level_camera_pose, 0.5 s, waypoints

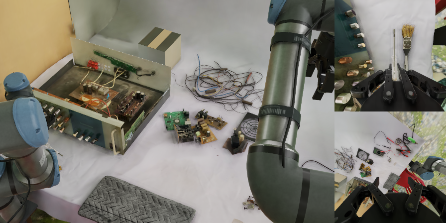R 370 794 956, -18 98 -1, 4 0 -100, 87. L -458 1257 1218, 6 99 13, -60 14 -79, 18. Camera 1307, 0 68 74, 100 0 0
R593698489482598499504500400087 L386814555506599513440514421018

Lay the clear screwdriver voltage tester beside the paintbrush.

R593698489483598499504500400087 L387820557506599513440514421000
